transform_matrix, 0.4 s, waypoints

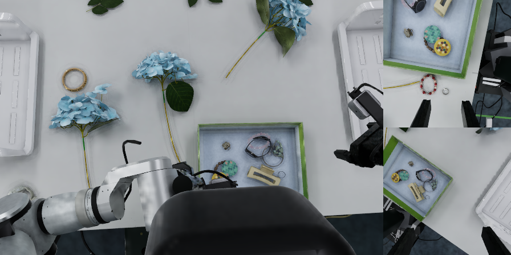R 261 -339 266, 22 24 -95, 57 -82 -7, 87. L 186 18 140, 3 -22 -97, -99 -12 0, 40. Camera 166 13 1055, 18 -1 -98, -6 -100 0
right matrix: 0.790 0.572 0.222 0.261 0.526 -0.817 0.236 -0.339 0.317 -0.069 -0.946 0.266; gripper: 0.087
left matrix: 0.115 -0.993 0.031 0.186 -0.967 -0.119 -0.225 0.018 0.227 -0.004 -0.974 0.140; gripper: 0.040

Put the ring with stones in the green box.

right matrix: 0.789 0.572 0.222 0.262 0.526 -0.817 0.236 -0.339 0.317 -0.069 -0.946 0.266; gripper: 0.088
left matrix: 0.546 -0.826 0.139 0.180 -0.797 -0.564 -0.216 0.045 0.257 0.007 -0.967 0.094
